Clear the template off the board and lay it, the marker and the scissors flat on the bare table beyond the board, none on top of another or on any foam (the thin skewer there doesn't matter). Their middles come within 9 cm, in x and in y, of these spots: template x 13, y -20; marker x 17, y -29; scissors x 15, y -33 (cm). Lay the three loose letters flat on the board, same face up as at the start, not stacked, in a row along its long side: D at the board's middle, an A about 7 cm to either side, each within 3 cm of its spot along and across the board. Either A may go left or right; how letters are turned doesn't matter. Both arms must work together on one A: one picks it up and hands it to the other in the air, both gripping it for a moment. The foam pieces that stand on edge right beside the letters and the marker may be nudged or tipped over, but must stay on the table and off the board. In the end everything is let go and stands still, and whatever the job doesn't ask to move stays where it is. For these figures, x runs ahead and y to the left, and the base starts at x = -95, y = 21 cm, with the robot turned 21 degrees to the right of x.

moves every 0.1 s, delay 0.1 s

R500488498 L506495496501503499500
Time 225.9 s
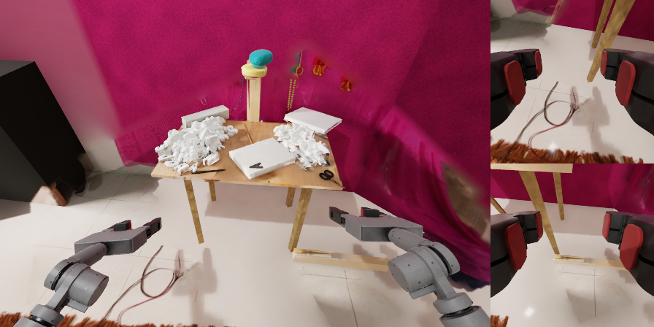C541 R604687394502565576600500497106e612634245 L393707394500566576600499502106e386636240 E500541

R500480494 L512490493503507498500
R504463488501500500500e525495499 L519485487505512497500
R507452481503500500500e534493493 L526480483506516496500
R517465468508499500500 L529478480506518495500
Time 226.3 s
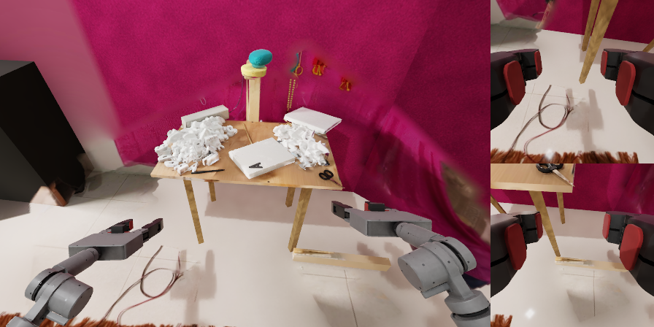C541 R604671392502562579600500498106e617632239 L400701390514560579599494487106e375632235 E500541

R524483457512498500500 L530477479507518495500
R527495451513498500500e527475398 L530477479507518495500
R529499451514498500500e515464400 L531477479507518495500
R528500450514497500500 L529477479507518495500
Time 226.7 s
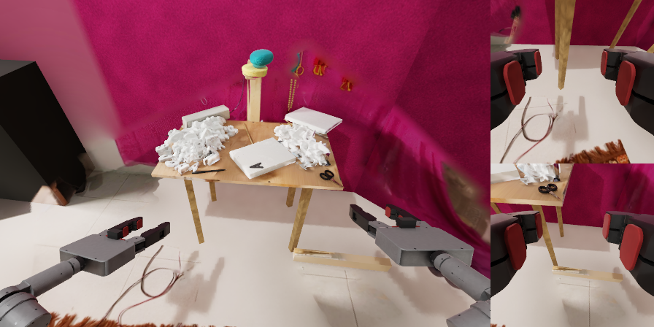C541 R615664374499544590600500501106e624625210 L413690382539550577592489461106e351620233 E500541

R528500449514498500500 L529477479507519495500e446451526
R529498448513498500500 L528477480507519495500
R530497447511498501500 L530476478507519496500
R532496446509498501500 L530474480507518495500
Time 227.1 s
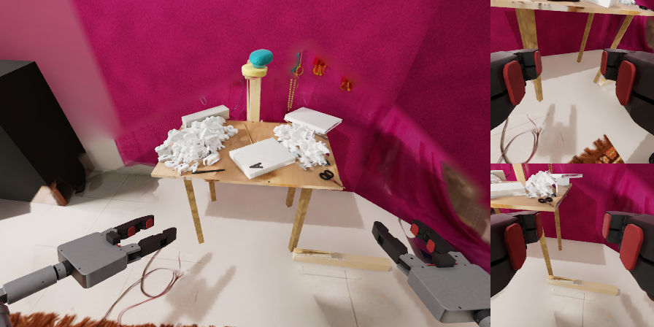C541 R628662351495525597600500505106e618611182 L428679372565537567575486435106e333602245 E500541

R533495445508498501500 L529475481508518495500e487469543
R533494445507498501500e497483484 L528475481508518495500e495478541
R534494445507498501500e500487489 L527474481507518495500
R532494444506497501500 L530472481508519495500
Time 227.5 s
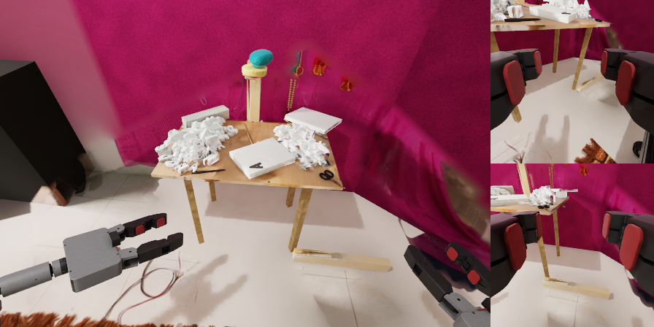C541 R640659332492515599600500508106e619603175 L438670365580527553558488419106e331595257 E500541

R534493444504497500500 L531475479508518494500e515512521
R535492446503498500500 L531475479508518494500e519517520
R534493447503498500500e517492500 L532476477508519495500
R526495460 L532474478508519495500
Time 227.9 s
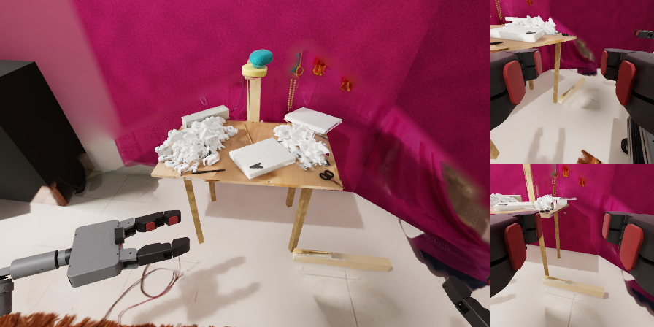C541 R653657309488509599599499512106e624599174 L451660357593514533535493406106e338599268 E500541

R519496471501499501500 L531474479508519494500
R510498485 L531476479507518494500e538516532
R505500495 L530476479507517495500e542514532
R503501499 L523483482506514496500
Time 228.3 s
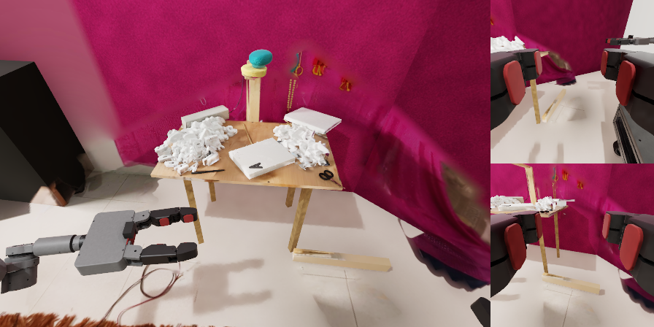C541 R658656302487508599599500513106e628598174 L464650348599504510510501400106e350604281 E500541

R502502499 L516488487504510498500
R502502498 L509493494502505499500e514500511
R502502498 L502499497e506502502
R502501499 L500502498
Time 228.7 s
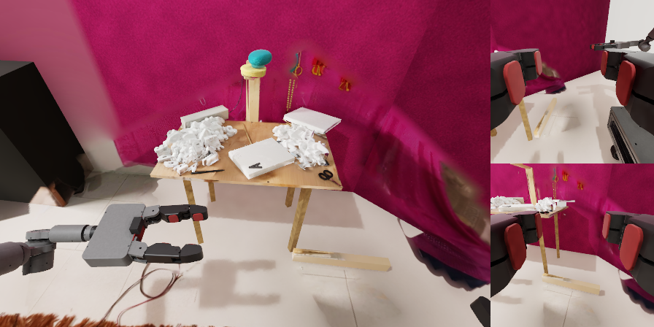C541 R658655302487508599599500513106e628598174 L468646346600501501501505400106e359605288 E500541

L500503499
L499502499
L499501499
hold
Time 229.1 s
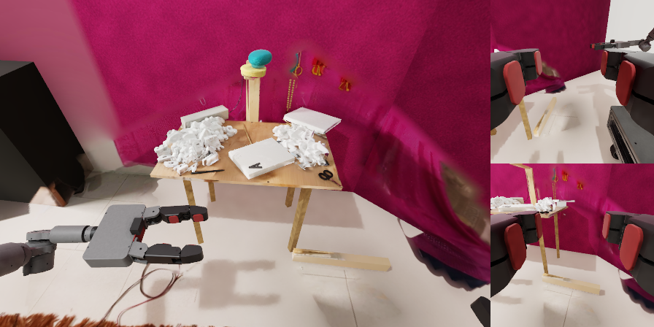C541 R658656302487508599599500513106e628598176 L468647346600501501501504400106e359605288 E500541

hold
B505499504
B510499509
B515499514
B518499517
B520498519
B520498520
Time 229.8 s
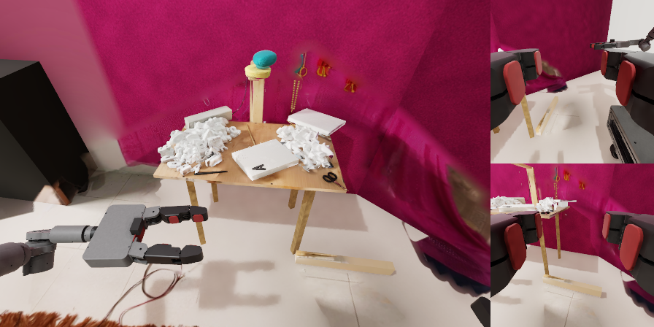C541 R661654303486508599599500514106e633596175 L470645344600501503503504400106e363604285 E500541

B520498520
B520497520
B520497520
B521497520
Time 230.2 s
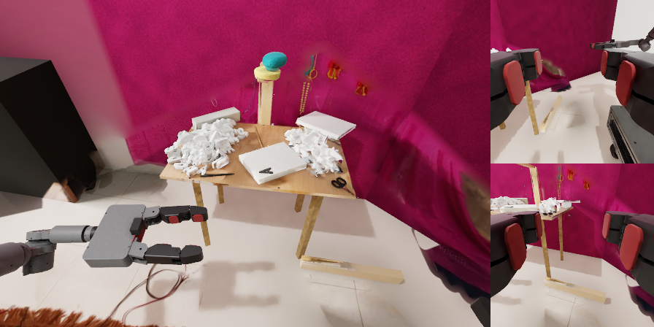C541 R659657309486508599599500514106e631599180 L468648349600501503503504400106e361606290 E500541

B521497520
B521497520
B520497520
B520497520
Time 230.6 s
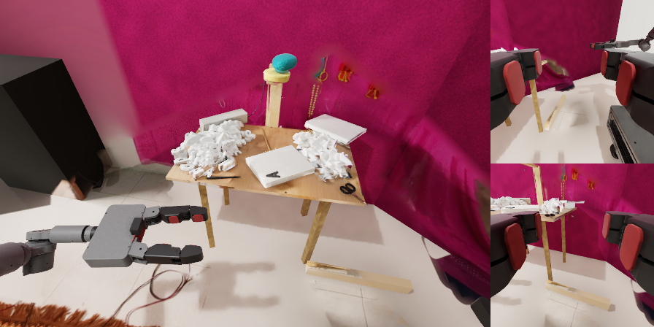C540 R654656307484508598599500516106e627599178 L462647345600501504504504400106e356606284 E500541

B520497520
B520497520
B520497520
B520497520
